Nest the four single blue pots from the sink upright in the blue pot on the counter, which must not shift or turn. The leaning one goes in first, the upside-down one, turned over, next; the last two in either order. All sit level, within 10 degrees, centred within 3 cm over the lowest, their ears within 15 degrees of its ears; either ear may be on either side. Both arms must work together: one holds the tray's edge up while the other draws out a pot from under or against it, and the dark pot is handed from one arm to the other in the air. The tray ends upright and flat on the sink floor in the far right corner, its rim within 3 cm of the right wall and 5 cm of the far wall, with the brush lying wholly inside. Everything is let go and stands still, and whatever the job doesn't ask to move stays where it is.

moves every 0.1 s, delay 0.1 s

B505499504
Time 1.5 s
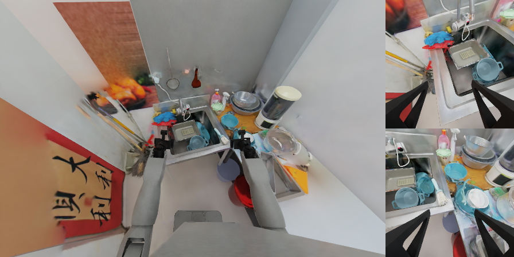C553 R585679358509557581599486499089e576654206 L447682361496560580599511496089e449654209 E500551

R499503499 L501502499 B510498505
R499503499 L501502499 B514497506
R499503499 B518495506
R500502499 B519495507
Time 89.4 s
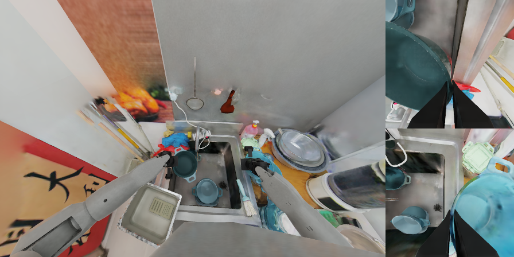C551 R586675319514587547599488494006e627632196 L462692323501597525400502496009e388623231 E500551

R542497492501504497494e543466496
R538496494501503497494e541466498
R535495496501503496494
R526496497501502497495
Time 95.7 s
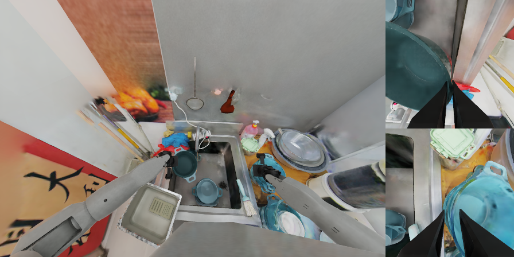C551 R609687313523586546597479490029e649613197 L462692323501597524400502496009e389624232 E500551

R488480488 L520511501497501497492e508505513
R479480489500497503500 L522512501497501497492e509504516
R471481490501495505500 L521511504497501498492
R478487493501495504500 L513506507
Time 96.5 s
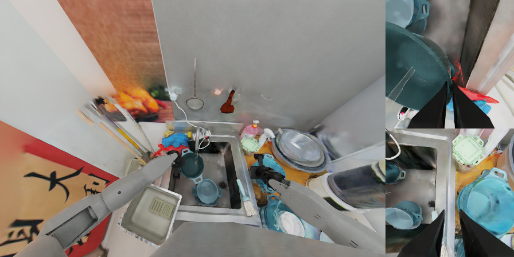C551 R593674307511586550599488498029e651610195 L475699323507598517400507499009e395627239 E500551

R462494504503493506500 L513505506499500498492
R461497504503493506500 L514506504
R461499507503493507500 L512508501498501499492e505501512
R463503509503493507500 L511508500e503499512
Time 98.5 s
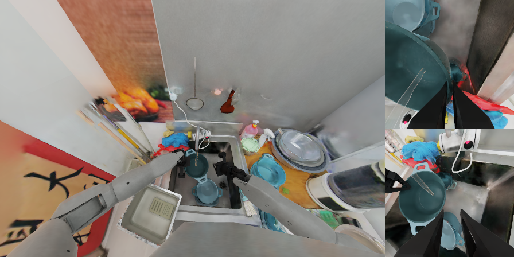C551 R538687320464573558592519534033e631631211 L483703324510599512400510500009e398625248 E500551

R492506505501498501500 L501502498
R491505503 L500502499
R491505502501499501500
R492504503501499502500
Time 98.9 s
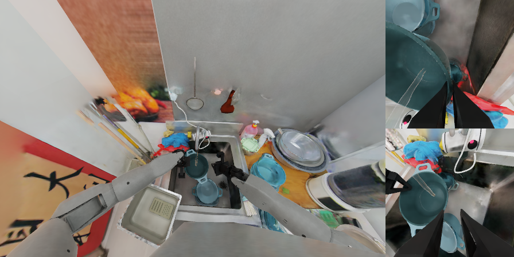C551 R535688321462572558591519537033e630632212 L483703324509599512400510500009e398625249 E500551

R493505503 Le497497504
R495504503500499501500 L501502499e496496504
R496503501
R498502501
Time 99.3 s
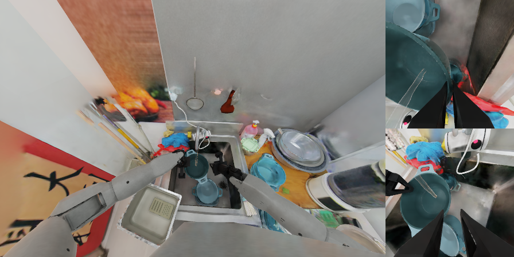C551 R533689322460571558590521538033e629633213 L483703324510599512400510500009e397624250 E500551

R500502500
hold
L500502499
hold
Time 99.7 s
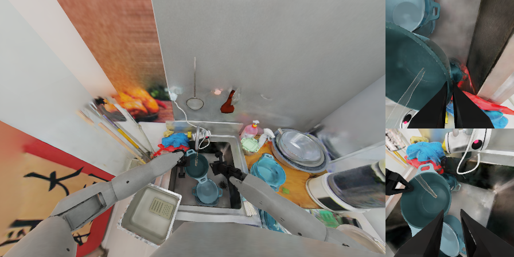C551 R533689322459571558590521538033e628633213 L483703324510599512400510500009e397624250 E500551

hold
hold
R495508506499500501500
R490515512499499502500
R486521518499500503500
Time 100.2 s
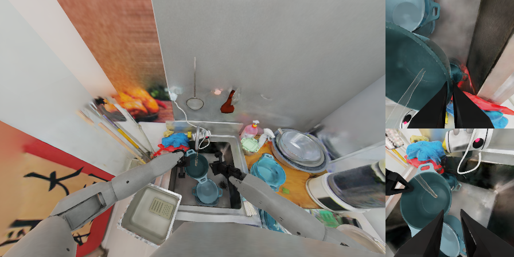C551 R532691323458571557590522538033e627634214 L483703324510599512400510500009e397624250 E500551

R485520519499500503500
R490514514
R491511511
R493512510
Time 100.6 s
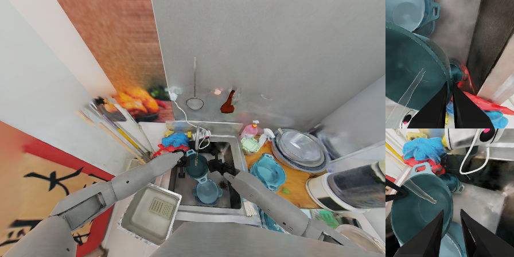C551 R527698328456571555589525538033e621638219 L483703324510599512400510500009e397624250 E500551

R493511510499500501500
R494509507
R495507506
R496507505
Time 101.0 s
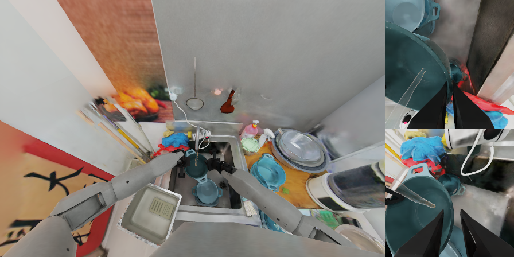C551 R525701331455571555589526538033e618639221 L483703324510599512400510500009e397624250 E500551

R496507504
R496506505
R497506505
R497506504
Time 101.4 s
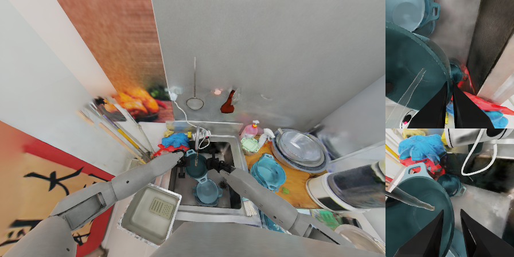C551 R523703333455571555589526538033e616640223 L483703324510599512400510500009e397624250 E500551

R498504503500500500489
R499502501500500500489
R499501501500500500484
R500501500500500500491
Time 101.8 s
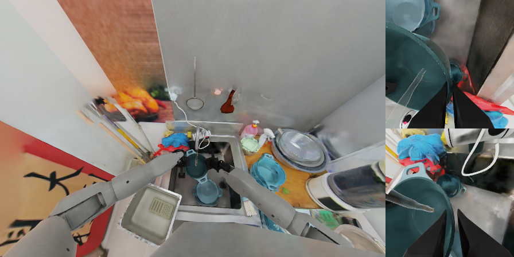C551 R523704334455571555589526538019e615640223 L483703324510599512400510500009e397624250 E500551

R500501500500500500495
hold
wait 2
R500502500500500500494
R500502500500500500494
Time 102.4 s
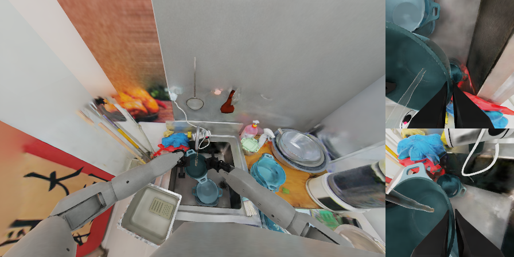C551 R523704334455571555589526538011e615640224 L483703324510599512400510500009e397624250 E500551

hold
hold
hold
R500501500500500500491
R500501500500500500491
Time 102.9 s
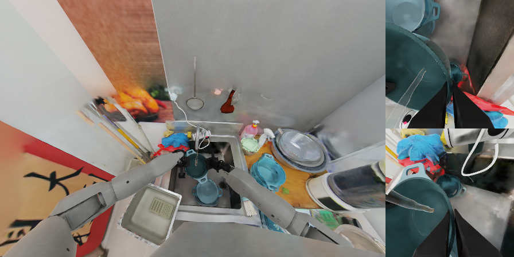C551 R523704334456571555589526538009e615640224 L483703324510599512400510500009e397624250 E500551

R500501500500500500491
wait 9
L500501500500500500507
hold
hold
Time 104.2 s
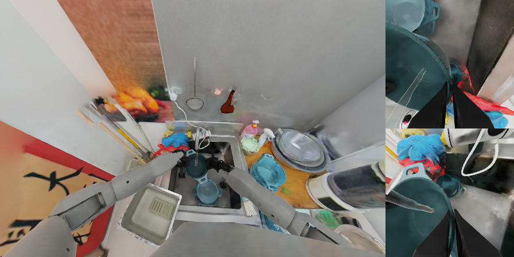C551 R523704334456571555589526538009e615640224 L483703324510599512400510500009e397624250 E500551

hold
hold
L500502500500500500514
L500501500501500500507
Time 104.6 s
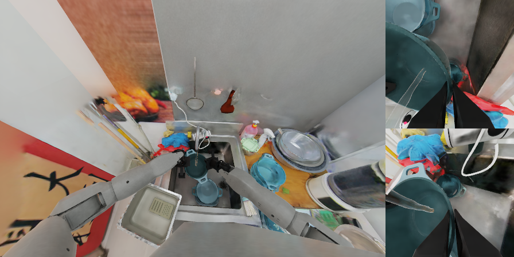C551 R523704334456571555589526538009e615640224 L483703324510599512400510500011e397624250 E500551

hold
L500503498
L499504498
L499503499
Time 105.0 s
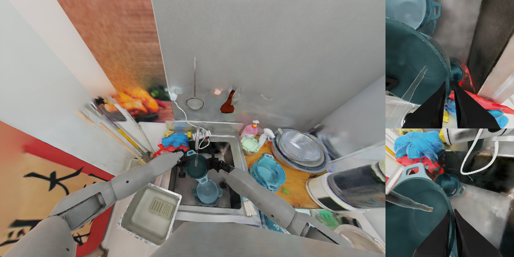C551 R524705334456571555589525538009e615640223 L484702324510599513401510500016e397624250 E500551

L499502500
L499502500500500500511
L500501500500500500511
L499495499500500500514
L499490498500500500508
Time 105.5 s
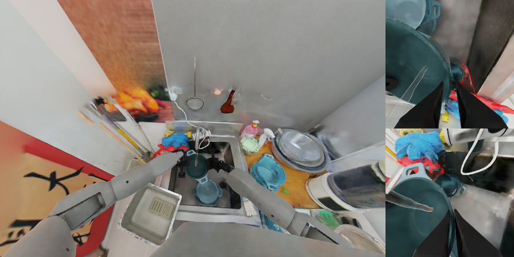C551 R523705334456571555589526538009e615640223 L483702324510599513401510500028e397624250 E500551

L497483497500500500504
R501501500 L497479498
R509497500499500499491 L496480499500498499500
R517493501 L494483500501496500500
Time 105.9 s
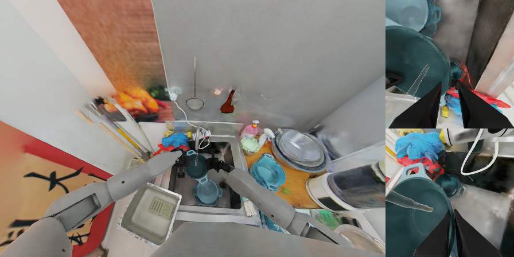C551 R523705333456571555589526538009e616640223 L482696323510599513401510500033e394622249 E500551

R528489502498500497491 L493490500501494500500
R539487504498501496491 L494496499501494500500
R534489503499500496491 L495499499501495500500
R532489501499500497491 L496501497501495500500
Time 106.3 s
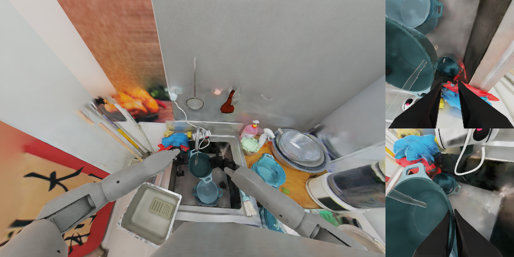C551 R532700334458574553590524537009e622637223 L480691324509598516401510492033e392620248 E500551

R534489500497500497491 L496501498501494500500
R536485501497500497491 L495501499501494500500
R526491501499500497491 L496501499500496500500
R527491502499501497491 L497504499500496500500
